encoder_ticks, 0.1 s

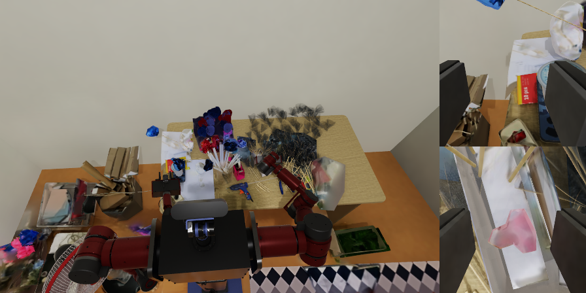R joints 148 -76 31 64 37 -76 -137, 563 -376 91, 40 -1 -92, -4 -100 0, 47. L joints -70 -110 143 -104 89 61 -49, 463 234 195, 94 17 -30, 12 -97 -19, 48. Camera -184 -43 1391, 57 -4 -82, -7 -100 -1
3728,1186,2402,2775,2464,1186,489,47,1249,793,3672,870,3056,2744,1487,48

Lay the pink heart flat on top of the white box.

3728,1211,2422,2877,2459,1109,518,63,1249,793,3672,870,3056,2744,1487,47
